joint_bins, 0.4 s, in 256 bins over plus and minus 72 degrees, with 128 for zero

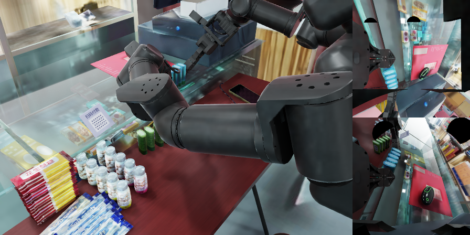R joints -64 -40 38 -58 -65 69 20, 648 -258 116, 40 53 -75, 30 -85 -44, 0. L joints -73 6 -68 -49 113 39 32, 649 -124 115, 43 -49 -76, -20 -87 45, 0. Camera -69 622 694, 53 -63 -57, -76 -65 0

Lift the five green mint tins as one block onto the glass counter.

133 122 123 118 120 131 122 0 132 136 131 113 131 127 136 0
